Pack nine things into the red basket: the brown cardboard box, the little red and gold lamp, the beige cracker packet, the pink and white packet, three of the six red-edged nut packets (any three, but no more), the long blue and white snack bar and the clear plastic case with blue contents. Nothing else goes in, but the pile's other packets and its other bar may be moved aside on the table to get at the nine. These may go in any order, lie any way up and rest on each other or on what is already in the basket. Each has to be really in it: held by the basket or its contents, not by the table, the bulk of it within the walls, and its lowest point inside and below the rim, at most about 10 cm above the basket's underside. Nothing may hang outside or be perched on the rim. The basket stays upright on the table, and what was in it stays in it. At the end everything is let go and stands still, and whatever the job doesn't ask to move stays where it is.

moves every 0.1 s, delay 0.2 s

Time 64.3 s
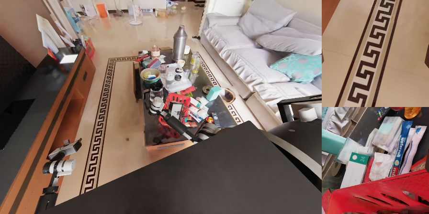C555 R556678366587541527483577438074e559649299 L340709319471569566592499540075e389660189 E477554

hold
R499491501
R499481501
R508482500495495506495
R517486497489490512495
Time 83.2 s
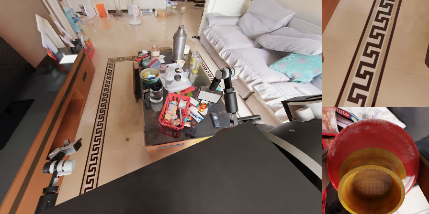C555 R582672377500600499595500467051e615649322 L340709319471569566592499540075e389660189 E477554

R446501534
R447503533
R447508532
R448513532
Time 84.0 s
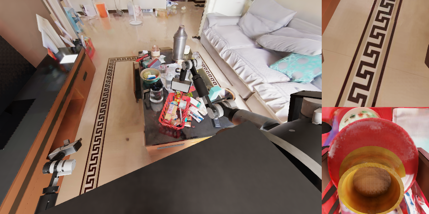C555 R538681406500600500595500468051e582636340 L340709319471569566592499540075e389660189 E477554

R500523499
R500515499
R500507500
R500502499
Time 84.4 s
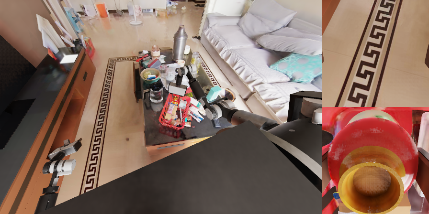C555 R536692408500600500595500467051e580636339 L340709319471569566592499540075e389660189 E477554

hold
hold
hold
R500500500501500500514
R500500500501500500512
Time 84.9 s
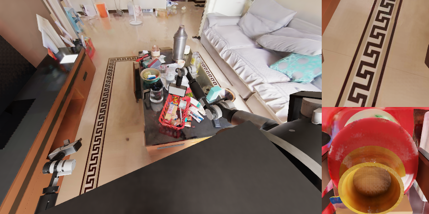C555 R536694407500600500595500467051e580637339 L340709319471569566592499540075e389660189 E477554

hold
hold
hold
hold
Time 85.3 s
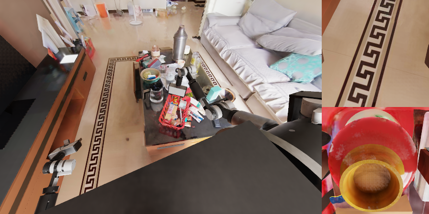C555 R536694407500600500595500468063e580637338 L340709319471569566592499540075e389660189 E477554

R500489500
R500476500
R501470501500496500495
R502468500500491500495
R522479489501480500489
R543491477501471500489
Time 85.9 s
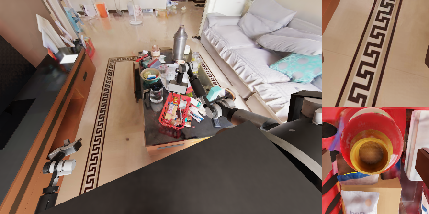C555 R536683407500600500596500472059e582636340 L340709319471569566592499540075e389660189 E477554

R554497472500475500490
R557500470500480500493
R557506469501478499500
R558510468500474499500
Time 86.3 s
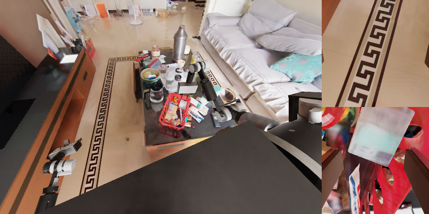C555 R555678396500600500600500510042e599641336 L340709319471569567592499540075e389660189 E477554

R547518475500472499500
R535525482500471499500
R520522489499478499500
R507516496500487500500
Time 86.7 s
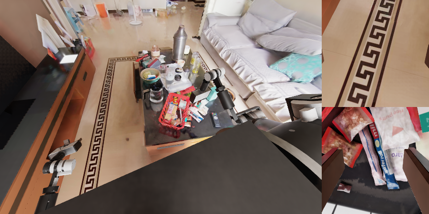C555 R576684384500600501587499549042e622646326 L340709319471569567592499540075e389660189 E477554

R502508499500494500500
R501502499
hold
hold
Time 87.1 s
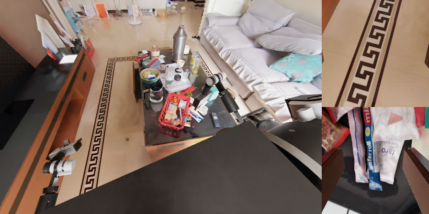C555 R579690382500600501577499564042e630646322 L340709319471569567592499540075e389660189 E477554

R504510495500498500495
R509520489500496500495
R511528486499495500490
R510534486499495500491
R506532491499497500500
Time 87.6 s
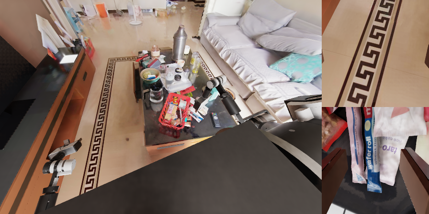C555 R581695379500600501574499567034e632647318 L340709319471569566592499540075e389660189 E477554

R502527496
R501520499
R501514499
R500507499500500500495
